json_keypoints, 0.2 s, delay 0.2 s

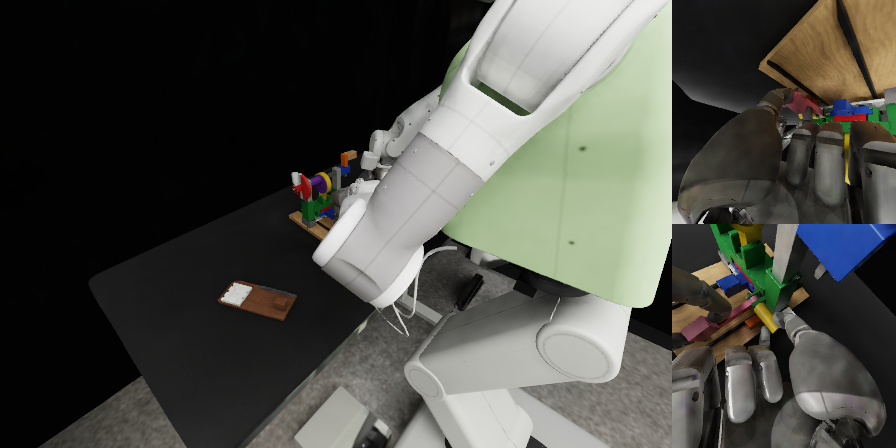R 453 -71 48, 62 63 -46, 68 -14 72, 15, tips -42 -84 194, -41 -106 195, -24 -79 96, -4 -83 91, 16 -88 80. L 388 -14 53, 20 -32 -93, 97 -8 24, 25, tips -43 78 196, -44 112 197, -25 76 99, -5 79 94, 14 82 85. Camera -67 610 564, 53 -62 -57, -76 -65 0
{"right": {"points": [378.8, -146.8, 103.2, 441.6, -68.5, 35.1, 465.2, -73.4, 60.1], "thumb": [-41.9, -84.1, 194.0], "index": [-41.1, -106.1, 195.0], "middle": [-23.9, -78.6, 96.1], "ring": [-4.3, -82.7, 90.8], "little": [16.3, -88.3, 79.6]}, "left": {"points": [363.2, 24.4, 164.4, 409.3, -15.5, 58.6, 365.8, -11.7, 47.8], "thumb": [-43.3, 77.7, 195.9], "index": [-43.5, 112.2, 196.6], "middle": [-24.8, 76.3, 99.4], "ring": [-4.7, 78.7, 94.2], "little": [14.1, 82.2, 84.5]}}

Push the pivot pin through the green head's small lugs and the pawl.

{"right": {"points": [374.8, -146.4, 110.7, 431.8, -67.4, 36.1, 466.6, -74.2, 72.9], "thumb": [-46.1, -77.3, 197.0], "index": [-43.4, -112.8, 197.4]}, "left": {"points": [363.2, 24.4, 164.3, 397.2, -14.4, 55.6, 377.9, -12.7, 50.8], "thumb": [-43.3, 77.5, 195.9], "index": [-43.6, 112.4, 196.6], "ring": [-4.8, 78.8, 94.1]}}
